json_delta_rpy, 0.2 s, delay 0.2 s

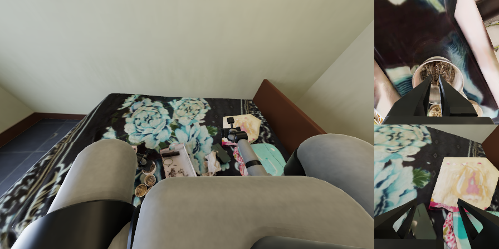R 584 -284 200, 73 -14 -67, 0 -98 21, 89. L 377 329 34, 20 -5 -98, -26 -97 0, 17. Base. Camera 67 59 824, 68 -2 -73, -1 -100 2

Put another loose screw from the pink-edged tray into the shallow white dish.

{"left": {"position": {"x": 0.1, "y": -5.8, "z": 22.3}, "rotation": {"roll": -0.1, "pitch": 0.2, "yaw": 0.7}, "grip": 0.20}}
